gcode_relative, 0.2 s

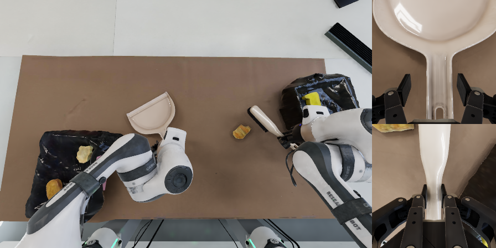R 517 -422 100, -3 -2 -100, 66 -75 0, 24. L 509 88 71, 33 21 -92, 51 -86 -1, 66. Camera 474 6 761, 14 -2 -99, 0 -100 2

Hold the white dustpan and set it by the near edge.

T1 G91 G1 X0.0 Y0.0 Z0.0 A0.0 B0.0 C0.0 S0.3
T2 G91 G1 X-0.3 Y-0.2 Z0.2 A0.0 B0.0 C0.0 S66.0
